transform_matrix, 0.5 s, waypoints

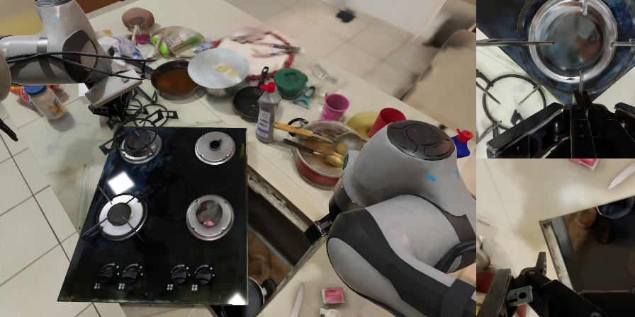R 338 -203 185, 0 0 -100, -50 87 0, 88. L 681 383 157, 0 -1 -100, -72 70 -1, 4. Camera 150 0 764, 54 2 -84, 4 -100 0
right matrix: -0.866 -0.500 -0.002 0.338 -0.500 0.866 -0.002 -0.203 0.003 -0.001 -1.000 0.185; gripper: 0.088
left matrix: -0.696 -0.718 -0.003 0.681 -0.718 0.696 -0.014 0.383 0.013 -0.007 -1.000 0.157; gripper: 0.004

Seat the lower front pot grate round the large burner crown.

right matrix: -0.866 -0.500 -0.002 0.338 -0.500 0.866 -0.003 -0.203 0.003 -0.001 -1.000 0.185
left matrix: -0.693 -0.721 -0.001 0.685 -0.721 0.693 -0.004 0.386 0.003 -0.002 -1.000 0.158; gripper: 0.000
